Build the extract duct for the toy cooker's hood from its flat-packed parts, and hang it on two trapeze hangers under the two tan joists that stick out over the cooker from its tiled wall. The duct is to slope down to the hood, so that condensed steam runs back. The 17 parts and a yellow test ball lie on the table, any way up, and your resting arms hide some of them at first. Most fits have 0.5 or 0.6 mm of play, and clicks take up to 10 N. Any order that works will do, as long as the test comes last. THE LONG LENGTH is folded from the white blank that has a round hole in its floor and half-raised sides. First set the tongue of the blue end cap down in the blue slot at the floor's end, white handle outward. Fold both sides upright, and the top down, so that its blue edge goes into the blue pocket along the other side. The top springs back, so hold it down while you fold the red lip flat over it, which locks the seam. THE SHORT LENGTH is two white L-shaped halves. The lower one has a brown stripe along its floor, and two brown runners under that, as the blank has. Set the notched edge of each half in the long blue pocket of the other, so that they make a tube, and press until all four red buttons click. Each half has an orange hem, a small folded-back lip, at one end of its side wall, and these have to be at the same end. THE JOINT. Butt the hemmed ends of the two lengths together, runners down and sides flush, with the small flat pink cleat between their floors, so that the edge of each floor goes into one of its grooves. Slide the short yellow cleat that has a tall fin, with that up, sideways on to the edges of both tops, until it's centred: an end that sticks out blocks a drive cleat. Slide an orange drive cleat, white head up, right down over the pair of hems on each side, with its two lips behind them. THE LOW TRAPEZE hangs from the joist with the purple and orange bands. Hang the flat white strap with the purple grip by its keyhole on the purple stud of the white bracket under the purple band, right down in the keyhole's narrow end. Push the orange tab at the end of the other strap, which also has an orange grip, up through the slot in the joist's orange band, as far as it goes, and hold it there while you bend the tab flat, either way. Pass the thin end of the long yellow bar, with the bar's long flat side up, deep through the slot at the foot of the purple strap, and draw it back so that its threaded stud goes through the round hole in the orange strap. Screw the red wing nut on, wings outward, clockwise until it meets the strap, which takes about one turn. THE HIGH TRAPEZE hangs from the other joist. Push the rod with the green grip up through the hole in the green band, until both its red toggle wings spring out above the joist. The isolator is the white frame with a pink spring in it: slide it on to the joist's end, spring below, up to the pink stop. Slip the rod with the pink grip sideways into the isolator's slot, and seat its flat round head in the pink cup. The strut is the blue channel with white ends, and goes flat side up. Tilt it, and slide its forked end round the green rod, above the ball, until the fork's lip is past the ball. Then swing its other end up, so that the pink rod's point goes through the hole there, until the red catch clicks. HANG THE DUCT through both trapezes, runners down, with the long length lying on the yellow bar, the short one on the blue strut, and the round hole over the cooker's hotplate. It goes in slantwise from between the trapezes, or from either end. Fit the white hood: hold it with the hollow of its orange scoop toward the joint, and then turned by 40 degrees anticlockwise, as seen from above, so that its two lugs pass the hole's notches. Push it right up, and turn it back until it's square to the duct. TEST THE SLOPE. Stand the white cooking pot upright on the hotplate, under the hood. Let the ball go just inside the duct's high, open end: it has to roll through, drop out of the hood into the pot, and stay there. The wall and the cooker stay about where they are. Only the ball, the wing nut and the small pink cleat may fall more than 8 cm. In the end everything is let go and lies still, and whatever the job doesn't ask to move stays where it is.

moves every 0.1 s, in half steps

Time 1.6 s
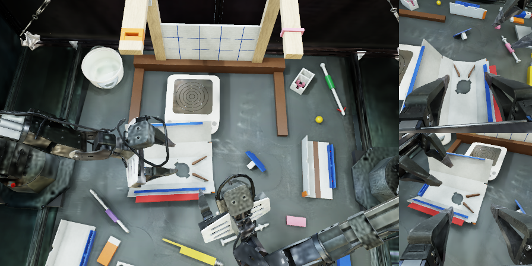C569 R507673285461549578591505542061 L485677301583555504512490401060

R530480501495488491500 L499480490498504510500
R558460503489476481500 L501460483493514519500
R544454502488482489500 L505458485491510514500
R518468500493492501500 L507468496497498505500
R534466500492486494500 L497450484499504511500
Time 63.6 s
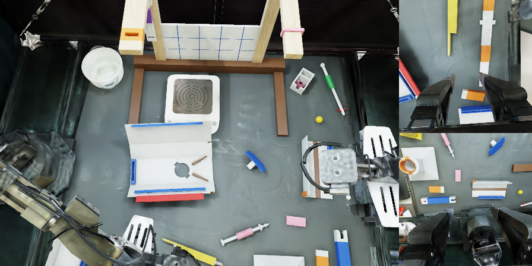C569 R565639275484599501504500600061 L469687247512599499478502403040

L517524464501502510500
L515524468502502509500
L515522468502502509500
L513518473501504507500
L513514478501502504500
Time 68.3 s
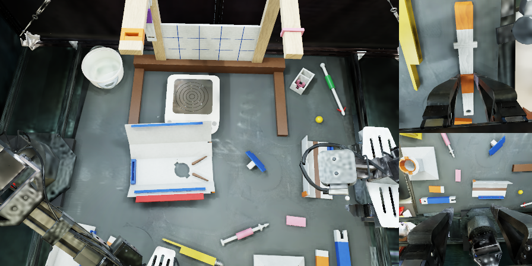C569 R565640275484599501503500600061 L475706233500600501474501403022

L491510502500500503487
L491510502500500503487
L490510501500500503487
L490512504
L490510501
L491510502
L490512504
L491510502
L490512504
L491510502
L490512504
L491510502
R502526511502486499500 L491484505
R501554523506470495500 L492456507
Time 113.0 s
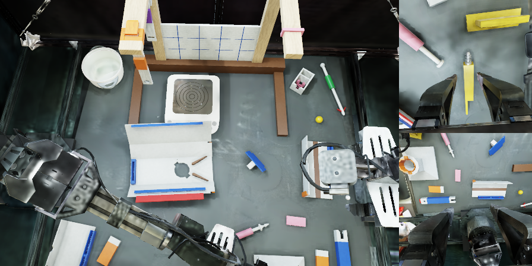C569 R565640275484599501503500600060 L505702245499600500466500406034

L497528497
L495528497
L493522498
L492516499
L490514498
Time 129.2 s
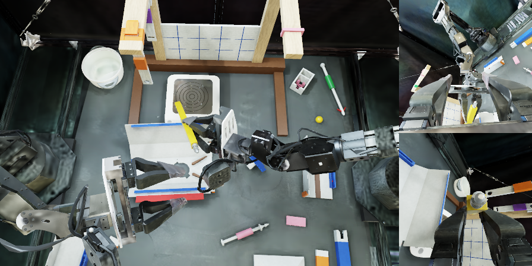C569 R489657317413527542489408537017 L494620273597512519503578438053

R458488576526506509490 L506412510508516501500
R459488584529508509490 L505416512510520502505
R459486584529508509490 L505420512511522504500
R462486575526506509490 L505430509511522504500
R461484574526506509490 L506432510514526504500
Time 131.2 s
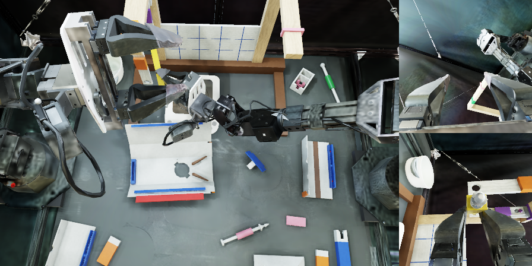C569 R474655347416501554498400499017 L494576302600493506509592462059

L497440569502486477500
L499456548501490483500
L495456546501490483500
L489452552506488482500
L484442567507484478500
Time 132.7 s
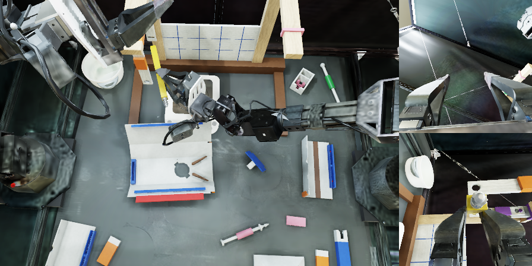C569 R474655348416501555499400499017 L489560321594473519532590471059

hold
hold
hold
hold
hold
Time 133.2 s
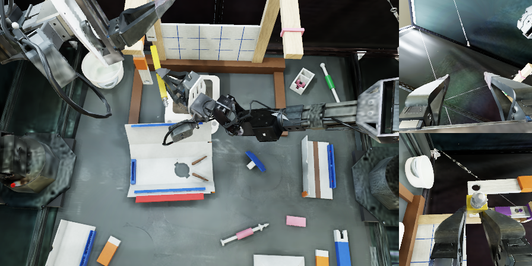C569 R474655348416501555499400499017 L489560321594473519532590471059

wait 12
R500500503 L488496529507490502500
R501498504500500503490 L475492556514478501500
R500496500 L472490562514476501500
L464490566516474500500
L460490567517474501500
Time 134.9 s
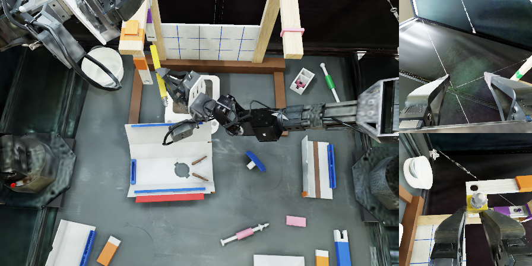C569 R474654348416500554500400499017 L485559333591472531534593484059

R501506502 L462490560517476501500
R501504502 L459498560518476503500
L456506562518474506500
L459508557515476505500
L458516555517476507500
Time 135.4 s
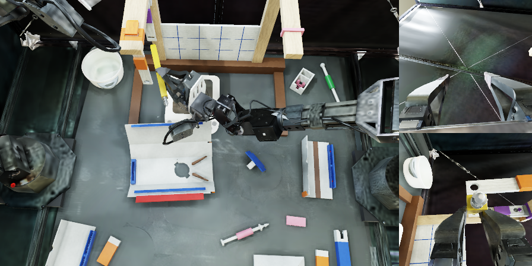C569 R474654348416499554500400499017 L476558347585470543532595504059

L455520558518476508500
L458522552515480508500
L460532551514482509500
L455538549516480512500
L461538544515482511500
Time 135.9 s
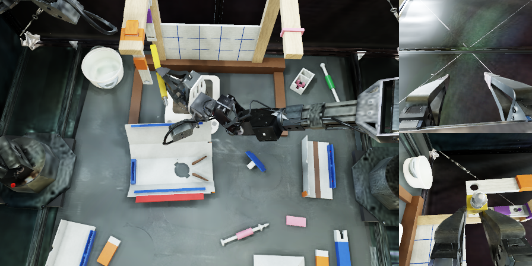C569 R474654348416499554500400499017 L466562358579469553521595524059

L463548543513484512500
L466560540512486516500
L466558537512488516500
L469568532514490519500
L475578527514492522500
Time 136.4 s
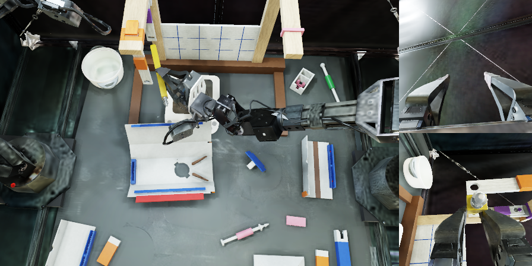C569 R474654348416499554500400499017 L459573367577472557506593537059

L477584528513492521500
L483586520510494521500
L489590515509498519500
L492594512507500520500
L494564508503500513500
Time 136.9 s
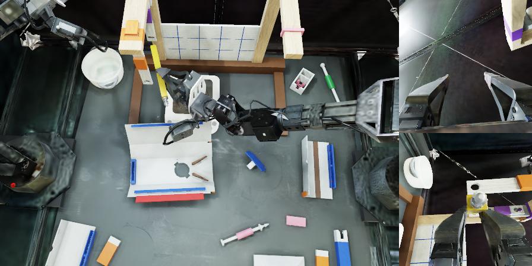C569 R474654348416499554500400499017 L455589371579478557490588547059

L500570506501500513500
L504580499503502516500
L504594499504504517500
L506596498504504517500
L509596492504506517500
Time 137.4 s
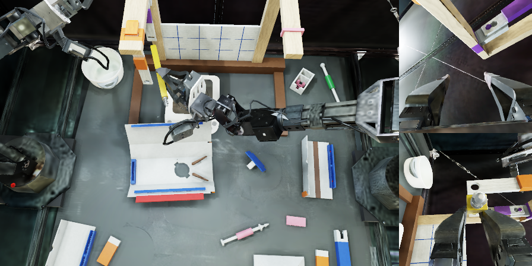C569 R474654348416500554500400499017 L456606370582485555479582554059

L509582489502506514500
L509580486501506513500
L511584482502506514500
L516588476503508516500
L518586471502510517500
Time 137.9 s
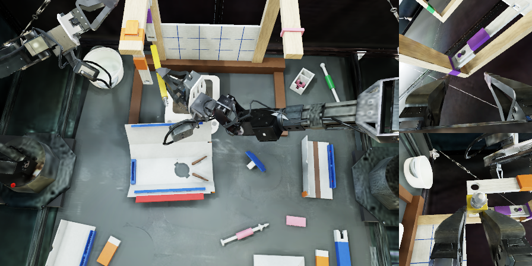C569 R474654348416500554500400499017 L458622368586493551471575559059

L518576469502510514500
L516564473501508510500
L516554476498506507500
L514544480497506505500
L513538481497506505500
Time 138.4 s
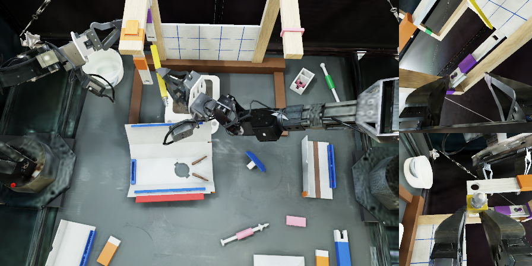C569 R474654348416500554500400499017 L461633364588499547468571563059

L510532484498504504500
L508528485
L507526486497504503500
L507528486498504504500
L507526486
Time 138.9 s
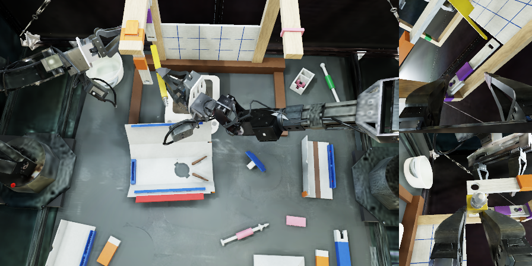C569 R474654348416500554500400499017 L463636363589500546467569564059

L505524485
L505518488
L502514490
L501510492
L501510492
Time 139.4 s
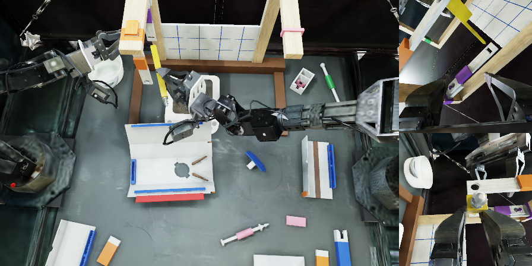C569 R474654348416500554500400499017 L463638362589501545467569564059

L501510492
L499512490
L499508493
L500504494
hold
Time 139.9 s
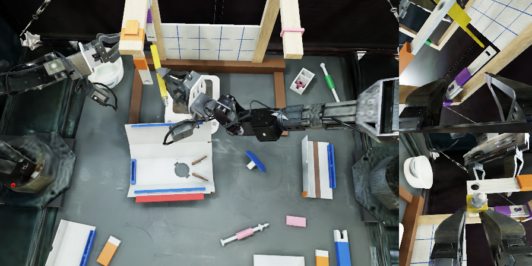C569 R474654348416500554500400499017 L463640361589501545467570564059

hold
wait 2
R496500501500506500490
R490496501498512501490
R483494496498514501490
R478488490498514501490
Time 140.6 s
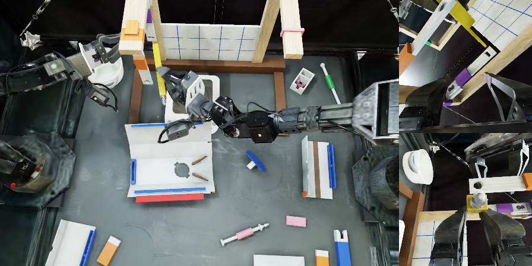C569 R474655349420501561499400499017 L463640361589502545467570564059

R479486491498514501490
R480488496497514503490
R483488499498512504490
R486488499500510503490
R488490505501506502490
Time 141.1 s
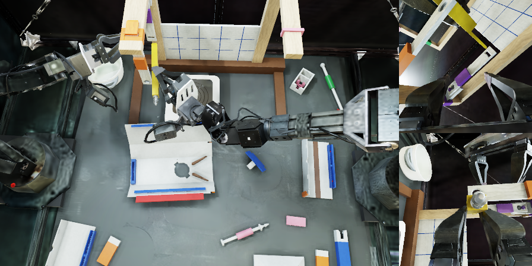C569 R472654349427502568499400501017 L463640361589502545467570563059

R490488506
R491490505
R493488501
R493490501
R494490502
R494490502
R494490502
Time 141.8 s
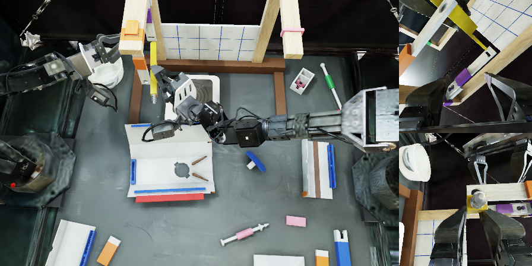C569 R471654350427501568499400501017 L463640361589502545467570563059

R496492501
R496496501
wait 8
R498498501
hold
hold
hold
hold
hold
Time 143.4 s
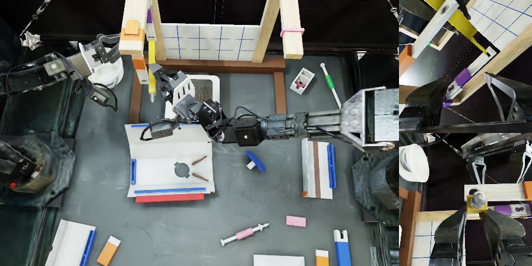C569 R471653350427501568499400500017 L463640361589502545467570563059

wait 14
R500500503
R500500506
R499500508
R498500510
R499502508
R498502507
hold
hold
hold
R500502506
R501502507
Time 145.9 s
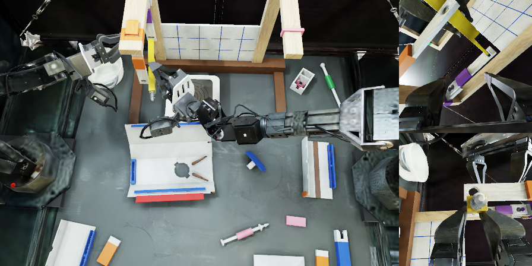C569 R470653351427501568499400500017 L463640361589501545467570563059

R499502508
R501502510
R499500511
R499500508
R501500510
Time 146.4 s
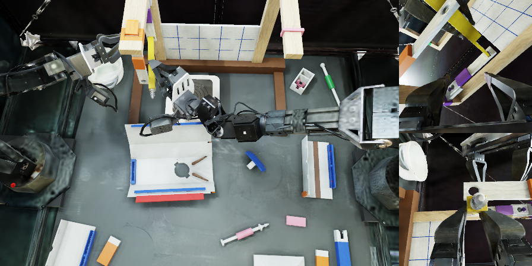C569 R470653353427501568499400500017 L463640361589501545467570563059

R501504510
R501504510
R501502510
R501504510
R499502508
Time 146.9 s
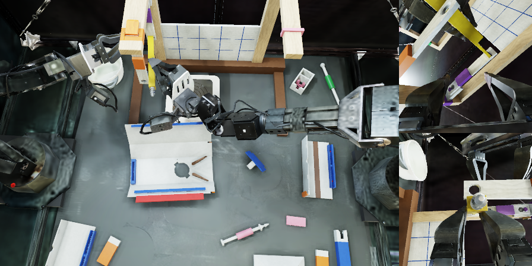C569 R470653354427501568499400500017 L463640361589501545467570563059

R500504506
R500504506
hold
R501502504
R501502504
R500502503
R501502504
hold
hold
hold
R500502503
R501502504
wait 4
R503498497499504496490
R506500498498508491490
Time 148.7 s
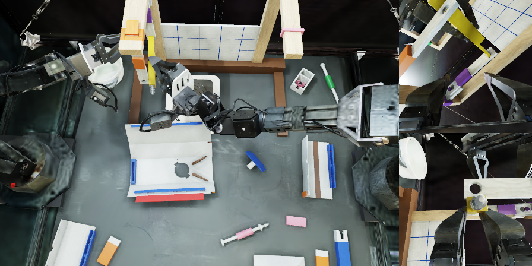C569 R470653356428501569498400500017 L463640361589501545467570563059

R507500496498508489490
R509504495498510489490
R510498499498508491490
R510500505496506493490
R508500509496504495490
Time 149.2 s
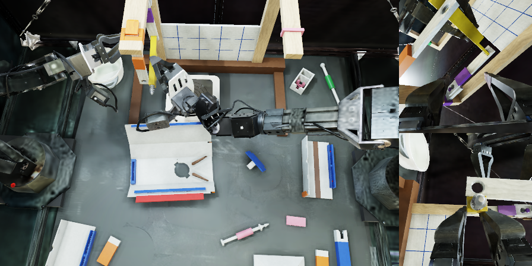C569 R471653356432506573491400499017 L463640361589501545467570563059

R507498515
R507498515
R500500500500500500490
R500500500
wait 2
R503500503497502500490
R508500506496504498490
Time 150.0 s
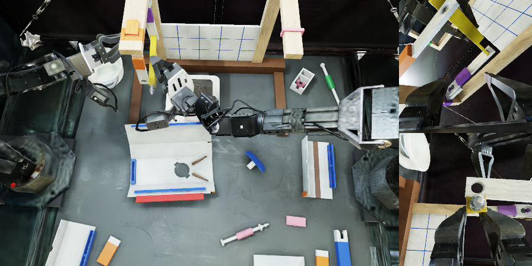C569 R471653356432507573490400500017 L463640361589501545467570563059

R508500512
R506500516
R507498523
R509498529
R509498529
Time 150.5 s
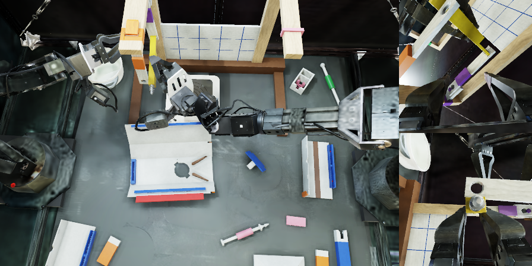C569 R471653356433508574490400501017 L463640361589501545467570563059

R500500500500500500490
hold
R503500500
hold
R507500502499502498490
R510500505496504495490
R511500509499504496490
R510500515
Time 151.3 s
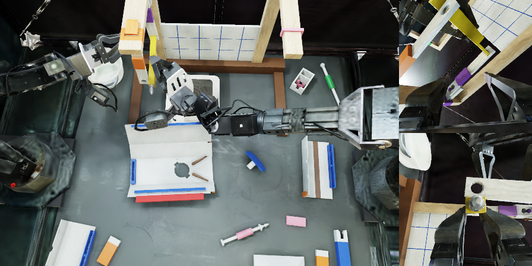C569 R471653356433508574489401501017 L463640361589501545467570563059

R510502521
R511498528
R511498528
R500500500500500500490
hold
R503500503
hold
R503500500
R505500503498498501490
R507502502
R508500501498496501490
R508498503
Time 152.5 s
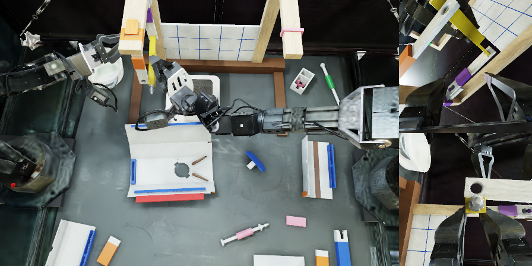C569 R471653356432508573491400502017 L463640361589501545467570563059

R510500502
R510502502
R510500502
R511500504
R508498503
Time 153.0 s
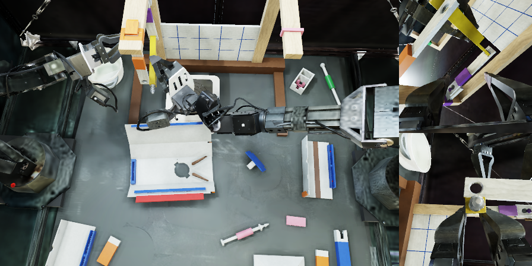C569 R471653356431508572490400502017 L463640361589501545467570563059

R507502502
R504502502
hold
hold
hold
R503498503
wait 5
R501500507
R501500513
R499500511
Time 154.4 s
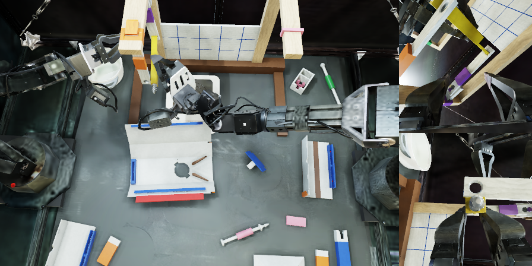C569 R472653357431508572490401502017 L463640361589501545467570563059

R499498514
R500500518
R499500520
R500500524
R498498523
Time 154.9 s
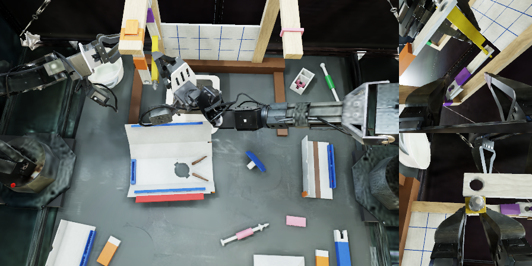C569 R472653359431508572490401502017 L463640361589501545467570563059

R497500524
R496502522
R494500521
R490502516
R492502518
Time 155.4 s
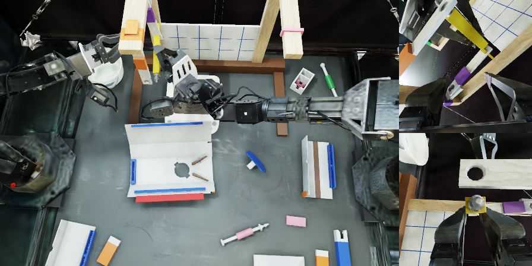C569 R473653363432509573490401503017 L463640361589501545467570563059

R492502518
R490502516
R491502511
R490502506
R490500504
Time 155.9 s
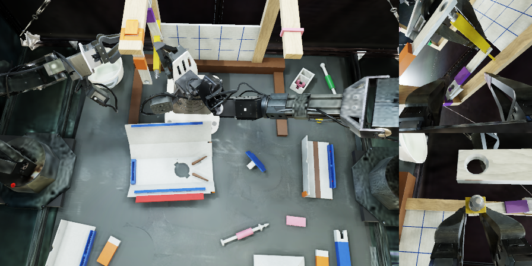C569 R473653365432509573490401503017 L463640361589501545467570563059

R490502504
R490502501
R490502501
R492502497
R494504500
hold
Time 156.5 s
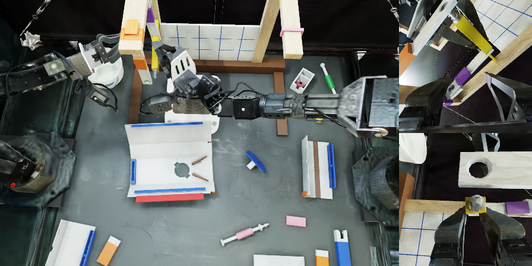C569 R472653366432508573490401502017 L463640361589501545467570563059

hold
hold
hold
R496500498500502503490
R490498498500504506490
R490500498501506507490
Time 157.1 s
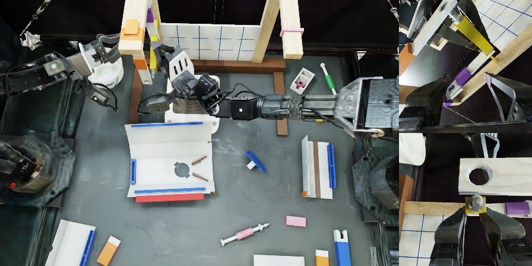C569 R471653366432507573491400502017 L463640361589501545467570563059

R489498496501506507490
R490494501499508508490
R489496499499508508490
R493498501501506504490
R497496500
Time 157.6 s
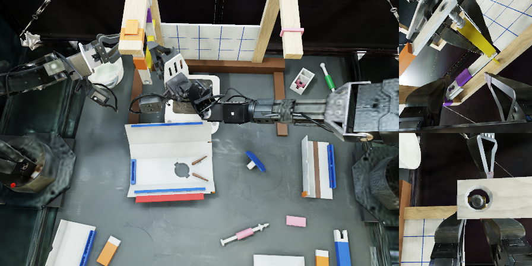C569 R469653366436504576497400503017 L463640361589501545467570563059

R500496497
hold
hold
hold
hold
hold
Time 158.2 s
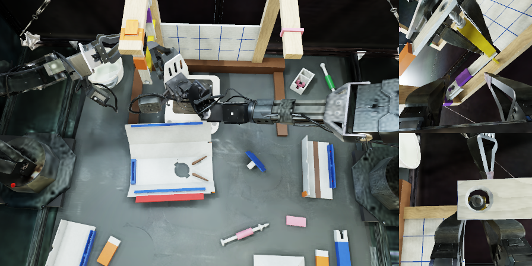C569 R469653366436504577497400503017 L463640361589501545467570563059

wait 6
R499498496
R495498491500498500490
R495500488
R495500485
R497500484
R499502480
R497504479499496498490
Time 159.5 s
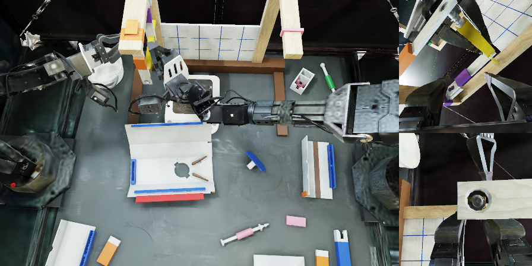C569 R469653365436503577497400502017 L463640361589501545467570563059

R499500477
R497500479
R496496477
R496500474499494498490
R496500474497494500490
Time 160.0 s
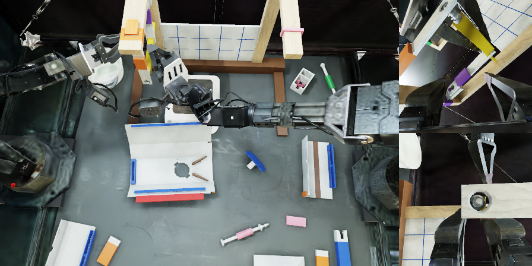C569 R469653364436503577497400501017 L463640361589501545467570563059

R495502473
R495500473
R496500471
R498500470
R497498469
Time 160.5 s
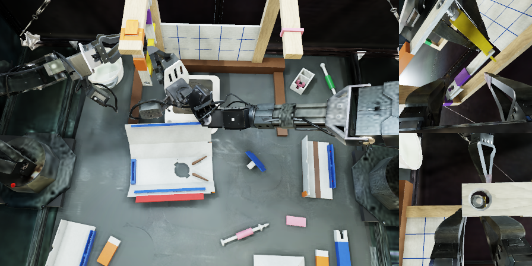C569 R469653363436503577496400501017 L463640361589501545467570563059

R497498469
R495500467
R492500467
R495500470
R495498473
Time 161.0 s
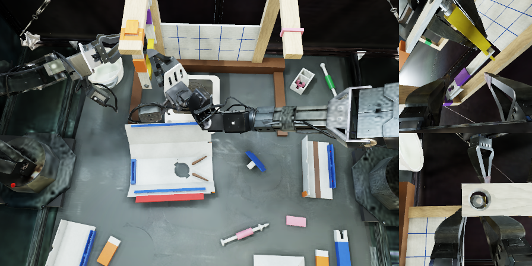C569 R469653360436503577497400502017 L463640361589501545467570563059

R495500473
R496498477
R496498477
R496500477
R496500477
R496500480
